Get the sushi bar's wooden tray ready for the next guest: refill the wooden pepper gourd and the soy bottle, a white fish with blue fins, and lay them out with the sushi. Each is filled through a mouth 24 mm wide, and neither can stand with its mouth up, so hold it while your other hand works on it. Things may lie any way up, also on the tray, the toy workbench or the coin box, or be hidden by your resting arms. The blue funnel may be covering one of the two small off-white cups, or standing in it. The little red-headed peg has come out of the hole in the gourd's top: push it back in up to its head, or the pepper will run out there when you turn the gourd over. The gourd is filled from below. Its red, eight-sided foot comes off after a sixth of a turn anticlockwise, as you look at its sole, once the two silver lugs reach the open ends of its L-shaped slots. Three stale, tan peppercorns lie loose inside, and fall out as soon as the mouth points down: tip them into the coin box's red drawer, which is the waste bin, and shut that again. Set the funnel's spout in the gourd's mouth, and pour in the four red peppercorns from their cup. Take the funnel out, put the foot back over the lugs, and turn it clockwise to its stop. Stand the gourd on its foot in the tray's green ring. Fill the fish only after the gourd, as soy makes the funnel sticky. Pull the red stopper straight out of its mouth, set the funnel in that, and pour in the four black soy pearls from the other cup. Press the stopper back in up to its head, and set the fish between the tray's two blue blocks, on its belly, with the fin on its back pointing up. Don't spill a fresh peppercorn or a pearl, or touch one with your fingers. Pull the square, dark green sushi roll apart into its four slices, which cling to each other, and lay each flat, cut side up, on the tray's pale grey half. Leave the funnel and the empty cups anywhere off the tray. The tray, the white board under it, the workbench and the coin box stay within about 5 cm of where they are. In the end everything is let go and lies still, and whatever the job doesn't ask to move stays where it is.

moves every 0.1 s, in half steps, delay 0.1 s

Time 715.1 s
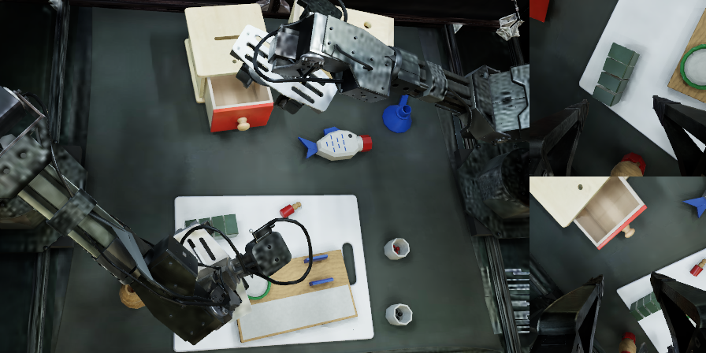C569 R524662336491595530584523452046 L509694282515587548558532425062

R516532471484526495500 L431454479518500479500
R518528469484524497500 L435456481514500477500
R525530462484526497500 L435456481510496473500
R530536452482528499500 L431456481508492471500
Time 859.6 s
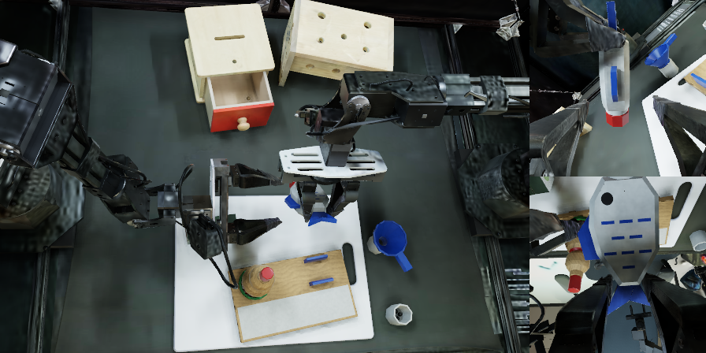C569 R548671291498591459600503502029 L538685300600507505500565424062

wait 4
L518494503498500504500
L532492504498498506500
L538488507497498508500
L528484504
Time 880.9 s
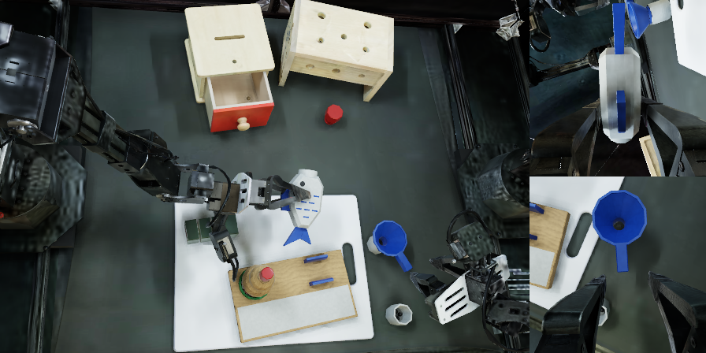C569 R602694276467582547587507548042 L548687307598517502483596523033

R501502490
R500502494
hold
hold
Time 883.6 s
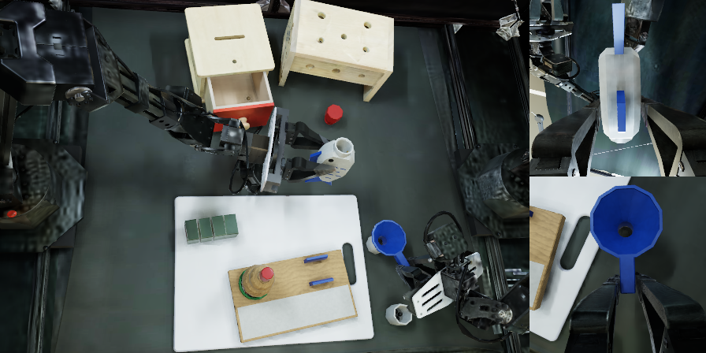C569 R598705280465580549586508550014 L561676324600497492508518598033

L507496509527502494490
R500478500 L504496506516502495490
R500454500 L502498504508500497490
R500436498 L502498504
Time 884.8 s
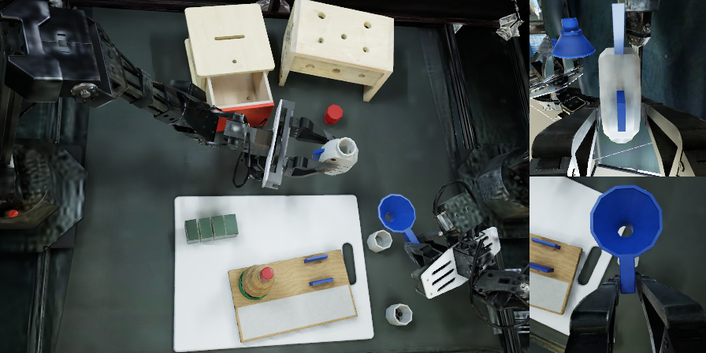C569 R592684286468580550587504550014 L562675325599494490511503599033

R458420521496500504490
R458418521496500504490
R458418523496502504490
R458420523494502506490
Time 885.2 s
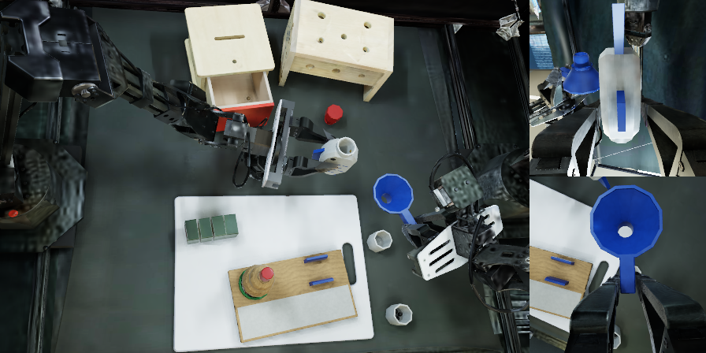C569 R586672291469581549587503550014 L562675325599494490511503599033

R458420525494502506490
R456418527494500506490
R458420527496500504490
R455424533496502504490
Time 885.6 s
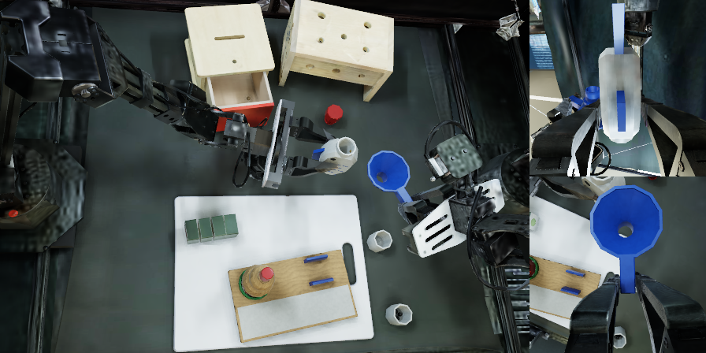C569 R580661297470582548587503549014 L562675325599494490511503599033

R451428536
R451438536496502502490
R453450539
R457464535
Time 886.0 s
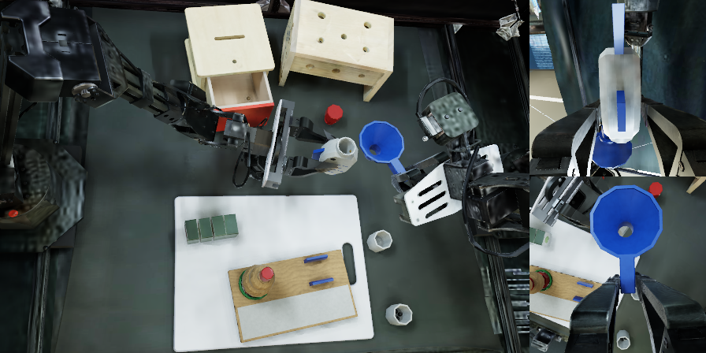C569 R573651304472584547588503548014 L562675325599494490510503599033

R462474529498500504490
R475492516
R484506503
R486512497
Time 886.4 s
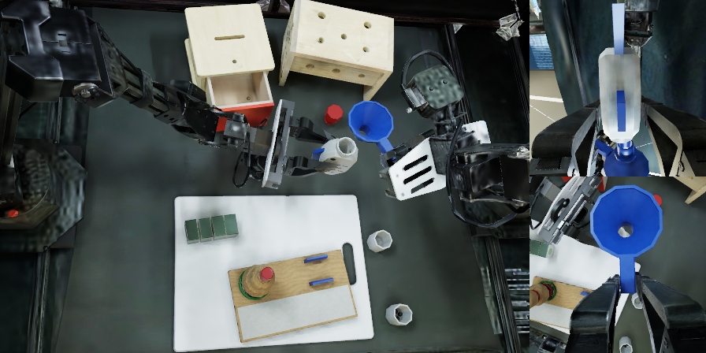C569 R569648309473584547588503547014 L562675325599494490510503599033

R492514497
R492512495
R494510498
R494512498
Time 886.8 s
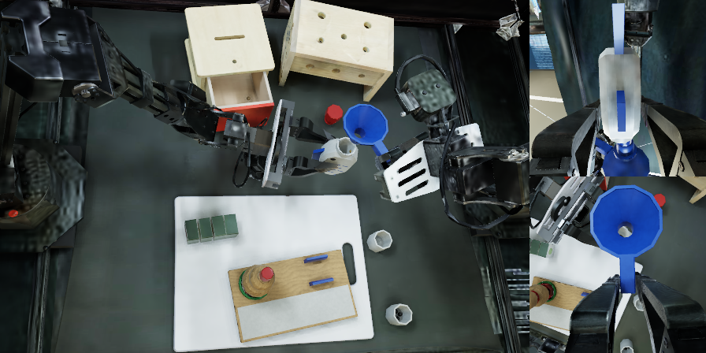C569 R568651309472584546588503548014 L562675325599494490510503599033

R492514495
R494508496
R494502498
R494500498
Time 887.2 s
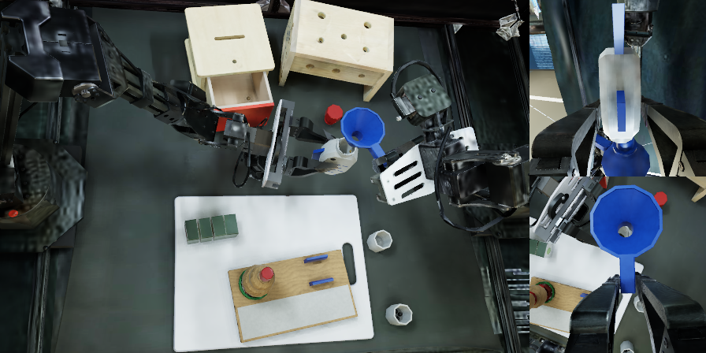C569 R568654309472584546588503548014 L562675325599494490510503599033

R494496496
R494496498
R494496498
R494496498
R496496500
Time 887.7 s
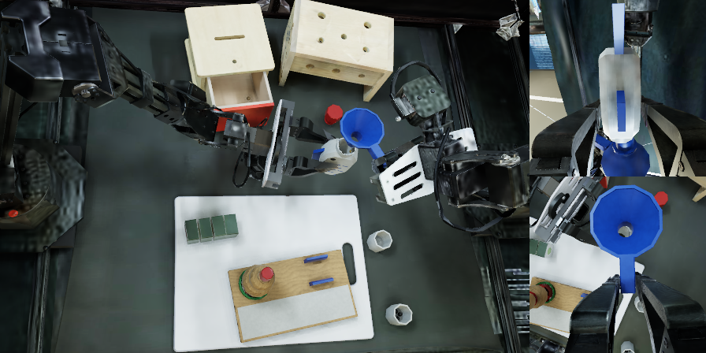C569 R568654309472584546588503547014 L562675325599494490510503599033

R496496498
R498498498
R496496498
R498496498
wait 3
R498500498
R496502496
R497506492502500502490
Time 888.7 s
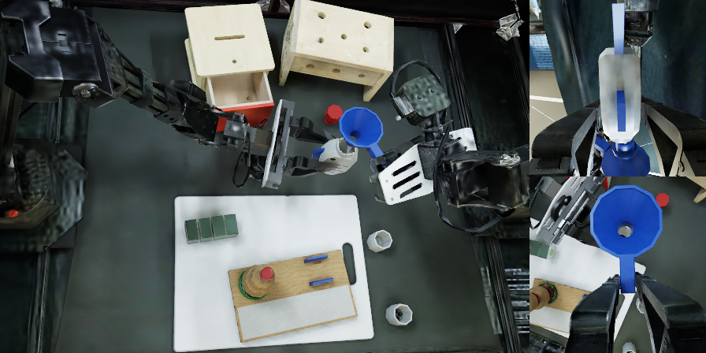C569 R567654309471584546588504547014 L562675325599494490510503599033

R497510492502500504490
R499512492
R502516496
R504518500
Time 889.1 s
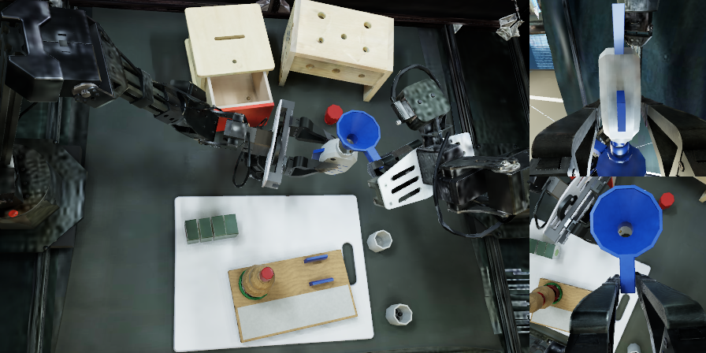C569 R566654308469583546588507547014 L562675325599494490510503599033

R504518500
R506512502
R504510500
R504508502
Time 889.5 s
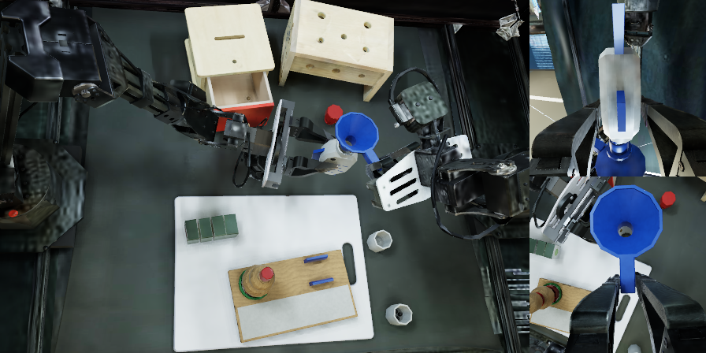C569 R566655307469583546588507547014 L562675325599494490510503599033

R506510504
R504508502
R504508500
R502508500
R500508498
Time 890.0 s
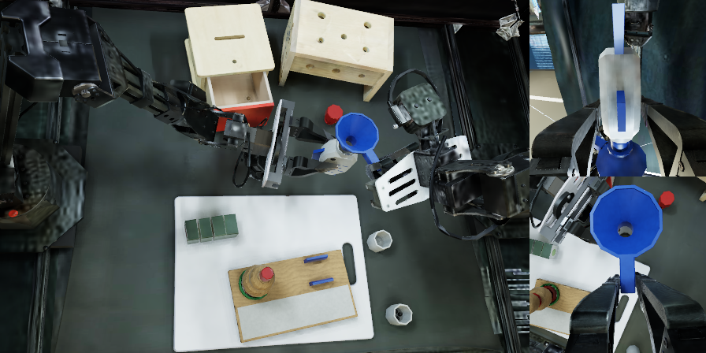C569 R566656308469583547588506547014 L562675325599494490511503599033

R500510500
R502512500
R500514500
R500518500
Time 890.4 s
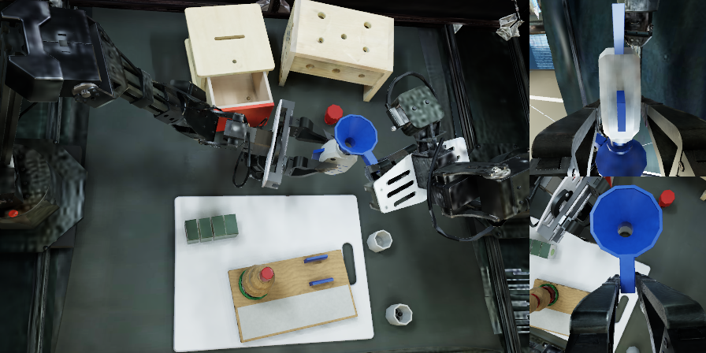C569 R567658308469583547588506547014 L562675325599494490511503599033

R500516500
R502514500
R500514500
R500508498
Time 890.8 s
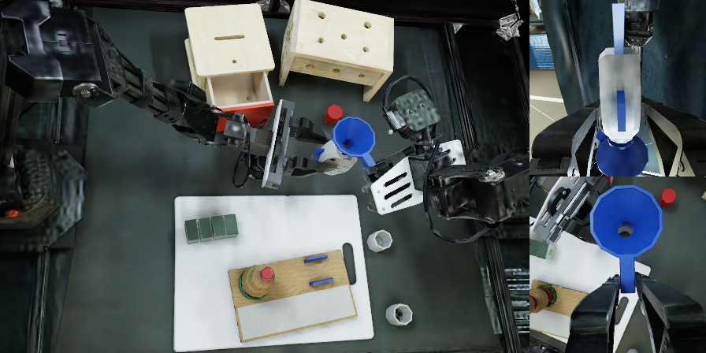C569 R567660308469583547588506547014 L562675325599494489511503599033

R500506498
hold
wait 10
R500500500500500500527
R500500498500500500527
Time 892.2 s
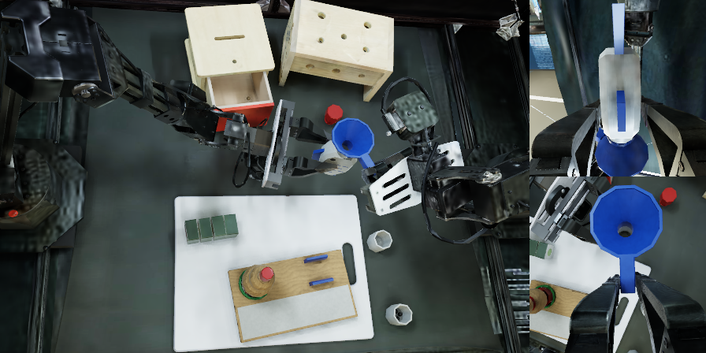C569 R567661308469583547588506547017 L562675325599494490511503599033

R500498500502500500521
hold
R500498506
R500498504
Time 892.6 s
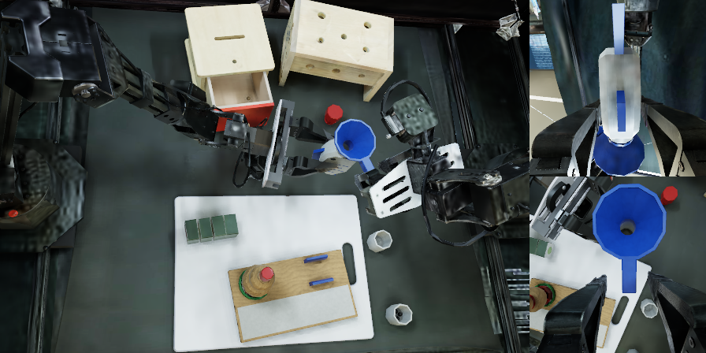C569 R567661307469583547588505548040 L562675325599494490510503599033

R500496504
R504484494
R509470487
R512456477
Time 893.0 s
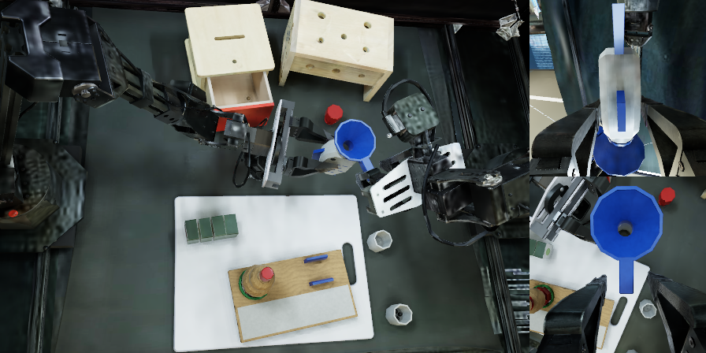C569 R567660307470583548588504547040 L562675325599494490510503599033

R510450475
R513474465498502504500
R514500453496506504500
R518522443496510502517
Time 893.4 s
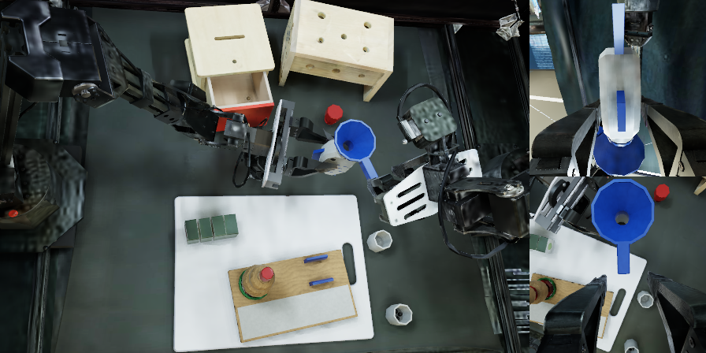C569 R570656303471582549589504546040 L562675325599494490511503599033

R523538436498510500517
R525544434498510498510
R529552438500512498500
R530558442500514496500
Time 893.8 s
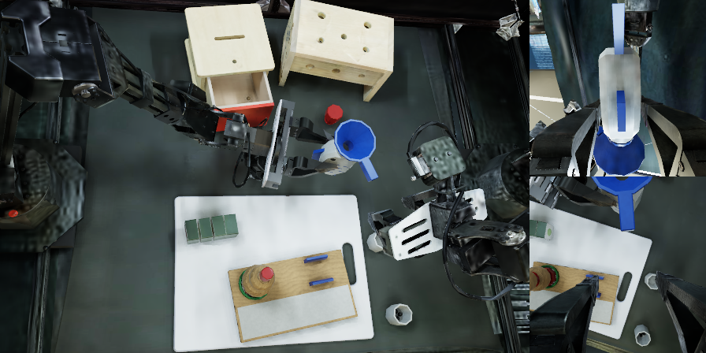C569 R573662291473583549592507539057 L562675325599494490511503599033

R532558444498514496500
R534560448498516496500
R534562450498518498500
R534562452498518498500
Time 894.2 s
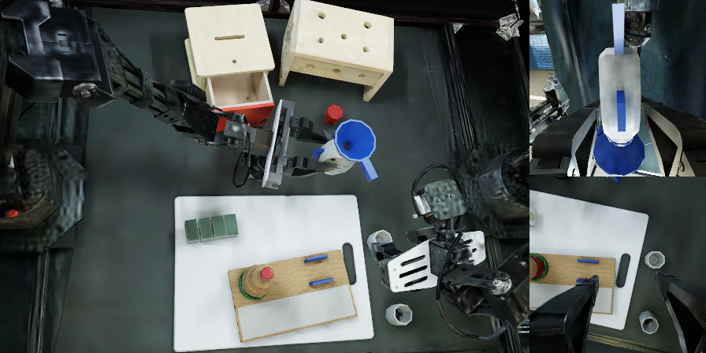C569 R578672282479583551596506528057 L562675325599494490511503599033

R536562453500518496500
R536562451500520496500
R538560453498520496500
R536556449498522498500
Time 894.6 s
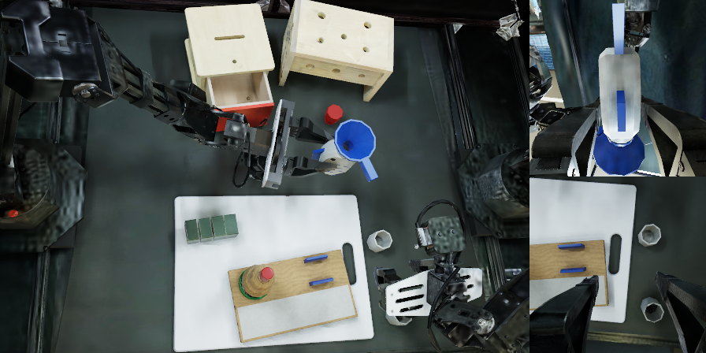C569 R583683273487583553599506516057 L562675325599494490511503599033

R536556447498524498500
R534552444496522498500
R534546442496522496500
R528538446496520498500
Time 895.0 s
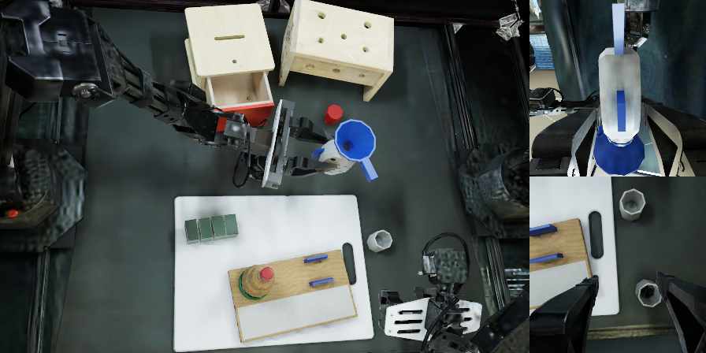C569 R589694264495584554600505501057 L562675325599494490511503599033

R524530454496518498500
R519522459496514500500
R517516467496512500500
R514510471498510498500
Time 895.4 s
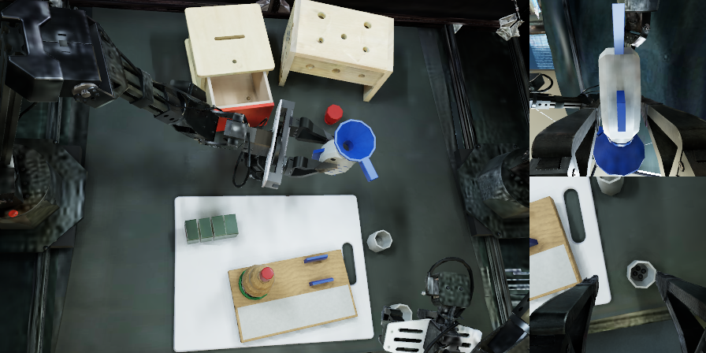C569 R592700257501584554599505490057 L562675325599494490511503599033

R512508477498508498500
R510504479498508500500
R509504481496506500500
R509504483498506500500
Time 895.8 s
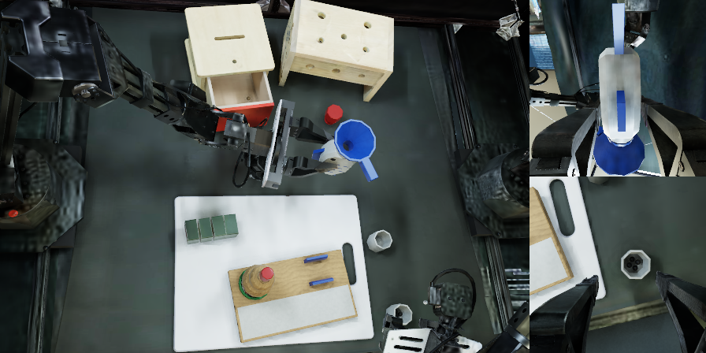C569 R594703253504584554599504485057 L562675325599494490511503599033

R511504481498506500500
R509502481498506500500
R507500485
R505496490
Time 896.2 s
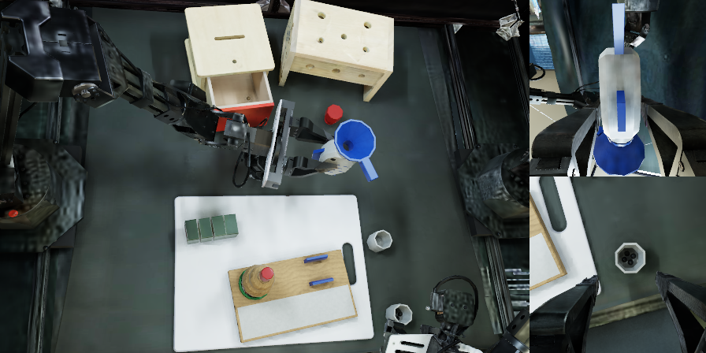C569 R595704251506584554598504482057 L562675325599494490511503599033

R502494494
R502494494
R502494494
R502492496
R502494494
R500494496
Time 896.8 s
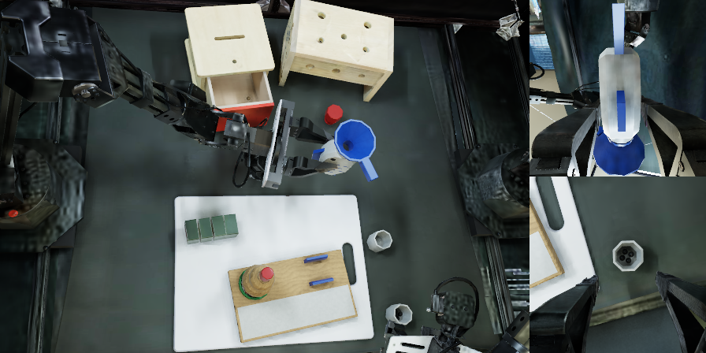C569 R595704251507584553598504482057 L562675325599494490511503599033

R500496498
R500496498
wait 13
R503512508
R505524514
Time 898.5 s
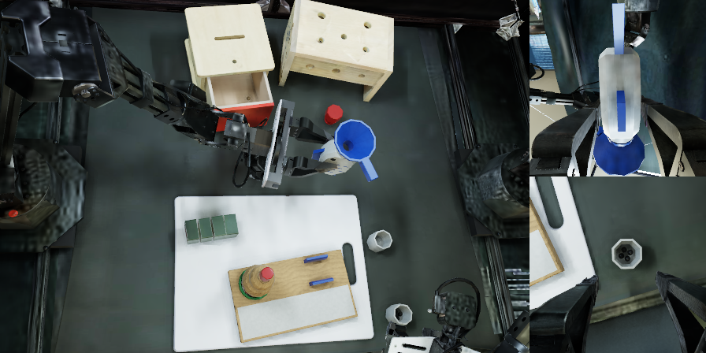C569 R595704250506585553598504482057 L562675325599494490511503599033

R508540527
R507552535502502498500
R503546534
R504540532
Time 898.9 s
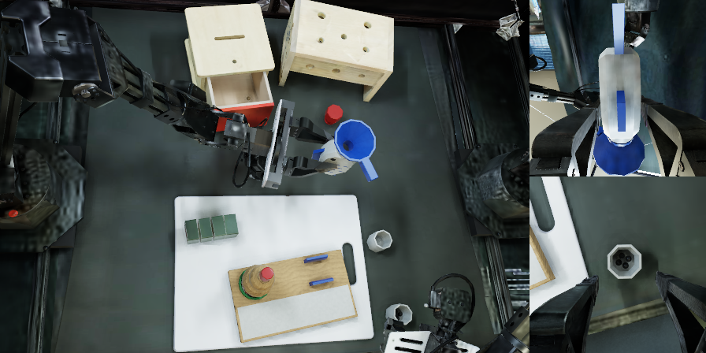C569 R597709252506585552598504482057 L562675325599494490511503599033

R502532528
R500526522
R499518518
R501514514
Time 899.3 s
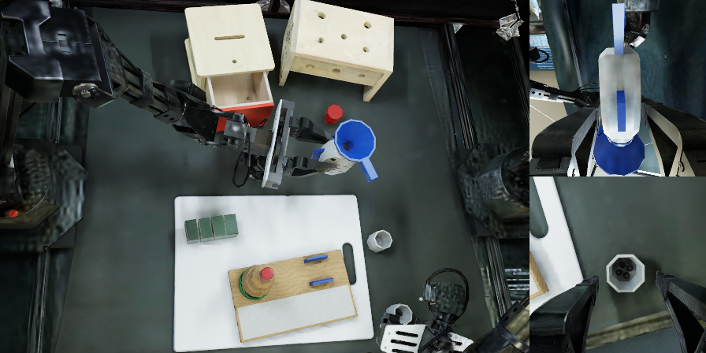C569 R597713255506586551598504482057 L562675325599494490511503599033

R501512514
R501512516506502496500
R501512514
R499512514
R501512512504500498467
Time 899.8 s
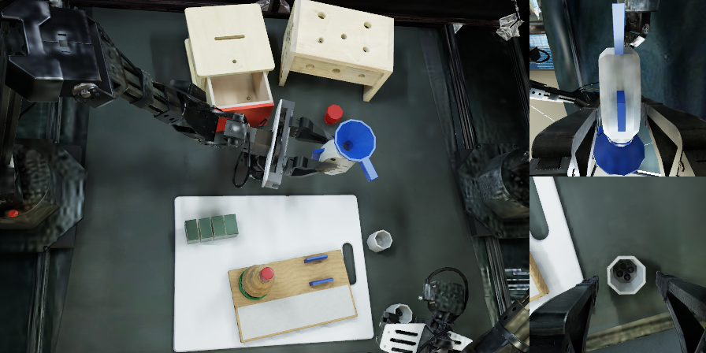C569 R597713255506585552598504482057 L562675325599494490511503599033

R501510508502500498467
R502506504502500498479
R500506504500500498490
R502504502500500498490
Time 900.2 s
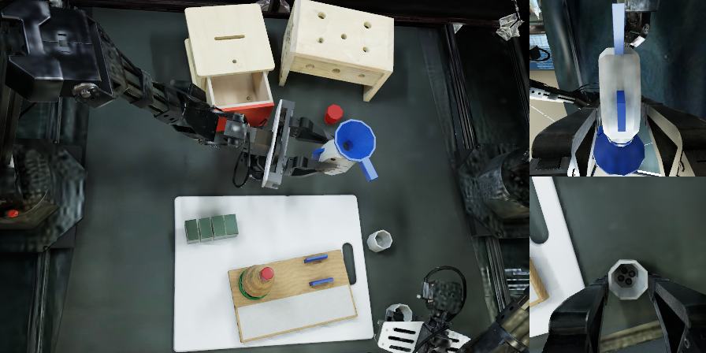C569 R597714256506585553598504482035 L562675325599494490511503599033

R500504504500500500490
R502476504
R502448502
R491428511
R479418514492496503490
R462398527483494509490
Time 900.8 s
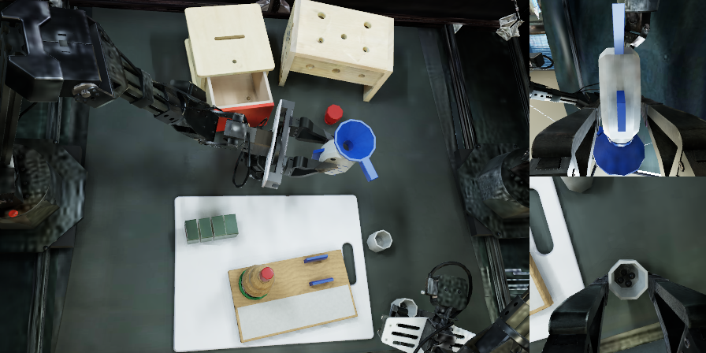C569 R597709259508583555598502482035 L562675325599494490511503599033

R453382539481492511490
R450374550479492512490
R452376554479490512490
R452376556477488514490
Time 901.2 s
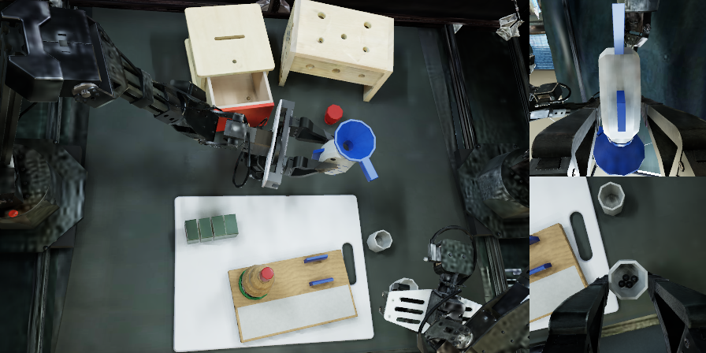C569 R590691266503589546599504486035 L562675325599494490511503599033

R452378556475486514490
R447378558471486516490
R446378556467484518490
R443380562462484521490
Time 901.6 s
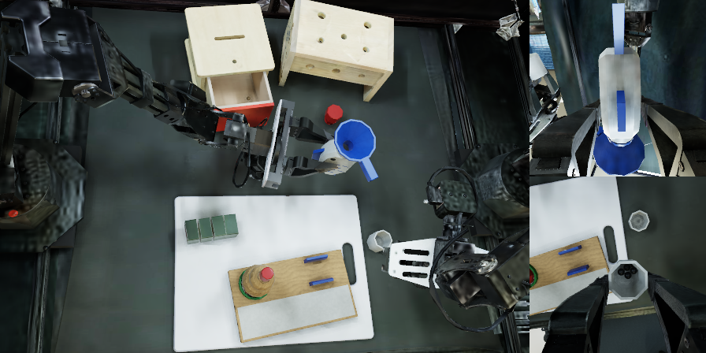C569 R582672278495594533600507494035 L562675325599494490511503599033

R441384564460482523490
R437390569460482523490
R434394571460482523490
R439412568466486522490
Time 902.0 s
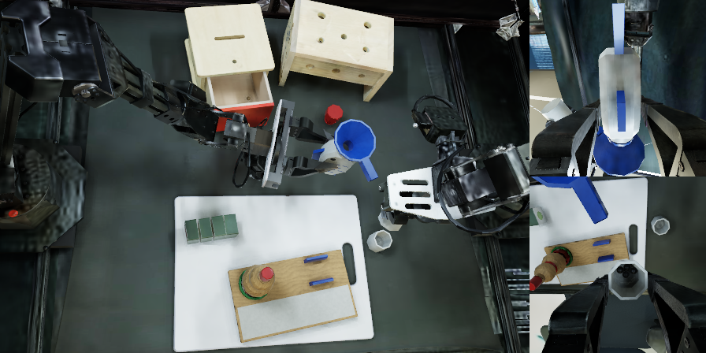C569 R572656291486598510599514503035 L562675325599494490511503599033

R447430558474488520490
R459444543481490517490
R464452531485492515490
R475468516489494511490
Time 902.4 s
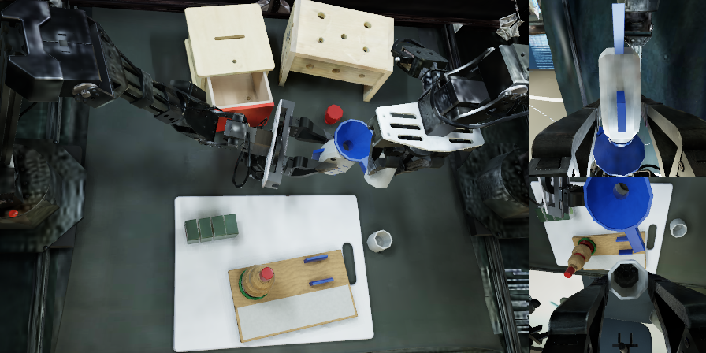C569 R565646303478597495597522506035 L562675325599494490511503599033

R477482514493494508490
R479492512495494508490
R479494514495496508490
R479492514495498508490
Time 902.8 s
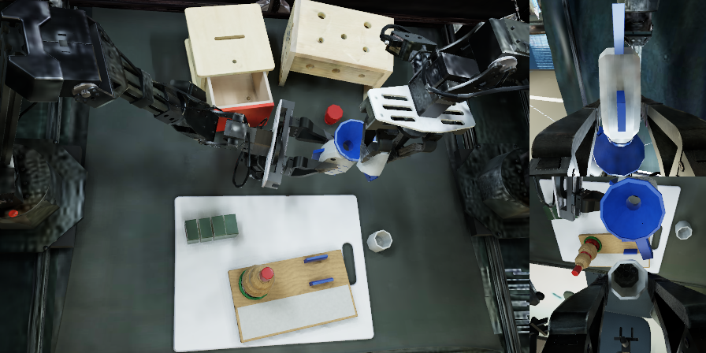C569 R562645307477597490597524507035 L562675325599494490511503599033

R483494509496498506490
R486494503497498508490
R490500497500498506490
R492504495500496506490
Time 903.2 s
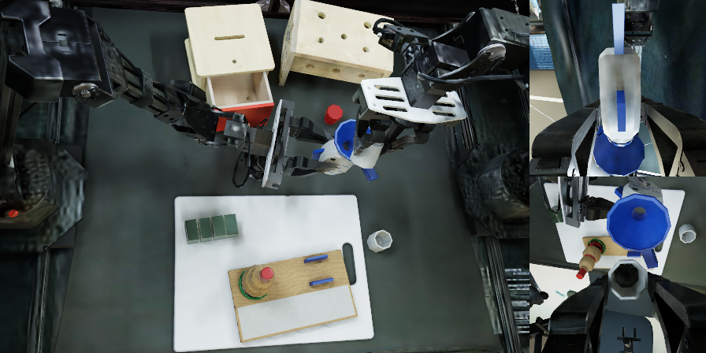C569 R560646309475596489596525507035 L562675325599494490511503599033

R494508494
R496502494
R496496496
R496492496
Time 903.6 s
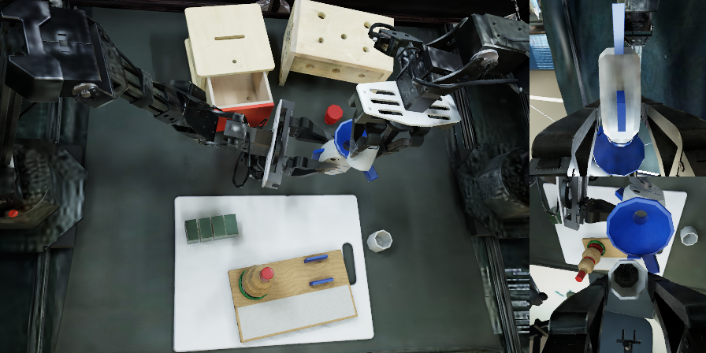C569 R560649309475596489596525507035 L562675325599494490511503599033

R496490496
R496490496
R496488496
R496490496
R498490496
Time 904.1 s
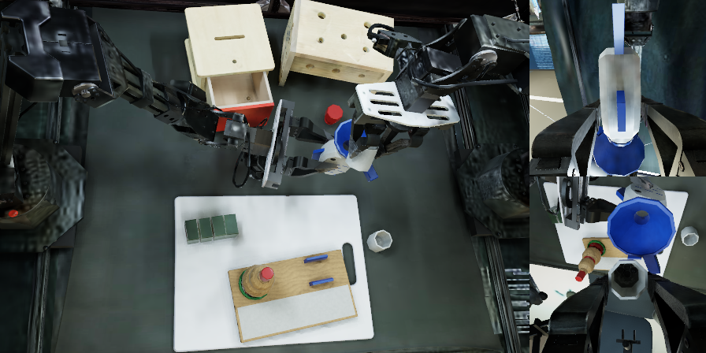C569 R560649309475596488596526508035 L562675325599494490511503599033

R498490498
R498492498
R500490498
R500492498
R500494500
R498498500
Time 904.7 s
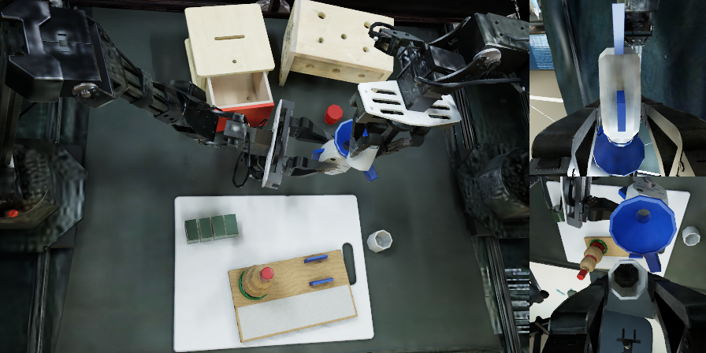C569 R560648309474596488596527508035 L562675325599494490511503599033

hold
hold
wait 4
R498508498492500499490
R496512498484498501490
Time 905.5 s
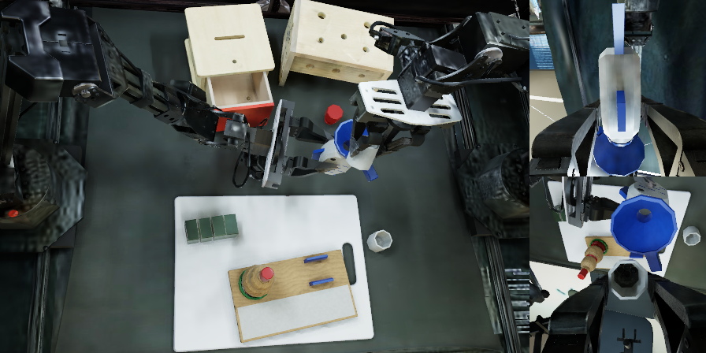C569 R559647308473596488596528508035 L562675325599494490511503599033

R498518502472500504490
R498522506462502505490
R499518508457502507490
R502516504455502507490
